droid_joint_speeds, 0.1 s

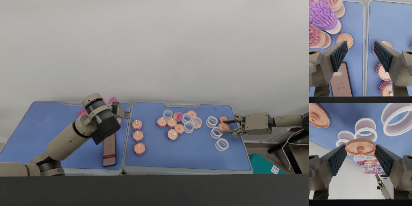R joints 117 -66 70 93 61 -79 -43, 413 -347 76, 28 62 -74, -91 40 -1, 50. L joints -106 -110 149 -96 15 106 -55, 463 161 94, 39 -5 -92, -2 -100 5, 48. Base. Head 0 53. Camera 78 0 721, 60 -1 -80, -1 -100 0

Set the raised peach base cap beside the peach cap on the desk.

[-0.08, 0.07, 0.15, -0.09, 0.08, 0.08, -0.12, 0.51, -0.03, -0.07, -0.10, 0.17, 0.11, 0.01, -0.24, 0.36, 0.000, 0.000, 0.00, 0.00, 0.00]
